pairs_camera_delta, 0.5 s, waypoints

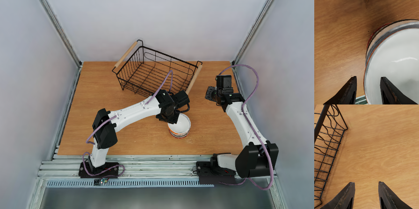R 295 -62 921, 4 -19 98, 97 25 1, 28. L 60 76 881, 12 35 93, 94 25 -22, 29. Camera 962, 0 -50 -86

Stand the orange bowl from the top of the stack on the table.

R: position x=+0 y=+0 z=+0 grip=-1 | L: position x=+0 y=+1 z=+10 rotation rx=+0.1 ry=+0.0 rz=-0.1 grip=-1
